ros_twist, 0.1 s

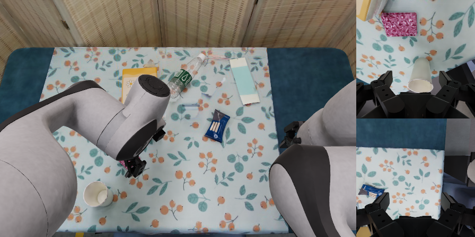R 330 -253 302, -2 0 -100, -100 1 2, 85. L 377 167 150, -26 39 -88, -74 -67 -8, 79. Camera 201 -12 870, 40 1 -92, -1 -100 -1

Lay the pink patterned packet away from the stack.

right_twist: {linear: {x: 0.000, y: 0.000, z: 0.000}, angular: {x: 0.00, y: 0.00, z: 0.00}}
right_gripper: {position: 0.085}
left_twist: {linear: {x: 0.045, y: 0.000, z: -0.041}, angular: {x: 0.07, y: -0.69, z: 1.71}}
left_gripper: {position: 0.079}
